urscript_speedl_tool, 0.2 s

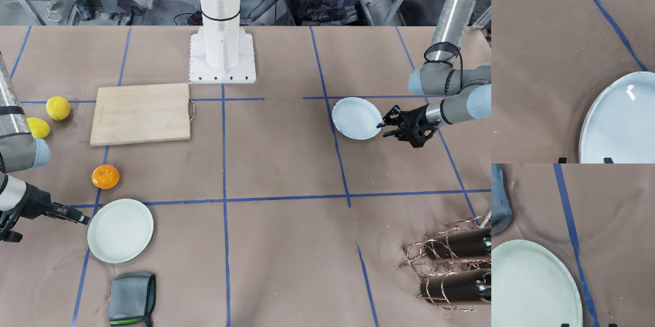R -433 774 174, 41 91 -9, -89 42 19, 40. L 519 778 500, -32 91 28, -67 -43 61, 36. Camera 825, 4 91 42, 100 -5 0

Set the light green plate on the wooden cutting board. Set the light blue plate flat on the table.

speedl(in_tool([-0.006, -0.001, 0.061, -0.02, -0.01, 0.01]), a=5) # right
rq_move(180) # right
speedl(in_tool([0.004, -0.002, 0.059, 0.00, 0.00, 0.00]), a=5) # left
rq_move(178) # left
